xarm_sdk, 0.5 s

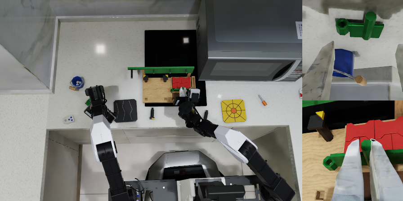R 478 57 85, 93 10 -35, 0 -96 -29, 13. L 428 490 46, 36 35 -86, -76 65 -5, 55. Camera 59 219 1336, 28 -1 -96, -3 -100 0
right.set_servo_cartesian([478.2, 57.1, 85.0, -140.2, -63.2, -36.8])
right.set_gripper_position(107)
left.set_servo_cartesian([428.1, 489.6, 46.3, -176.5, 30.2, -129.1])
left.set_gripper_position(465)

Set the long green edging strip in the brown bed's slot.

right.set_servo_cartesian([479.1, 56.2, 72.5, -142.6, -63.4, -35.1])
right.set_gripper_position(0)
left.set_servo_cartesian([427.9, 489.6, 46.4, -176.5, 30.2, -129.1])
left.set_gripper_position(467)
